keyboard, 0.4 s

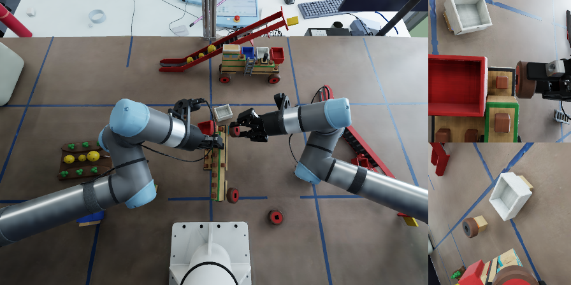R 85 584 245, -78 62 11, 54 74 -40, 52. L 17 572 179, 64 77 4, 77 -63 -11, 32. Camera 699, 1 95 32, 100 -1 0

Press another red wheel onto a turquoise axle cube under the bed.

R> a3 f2 x40 L> x32
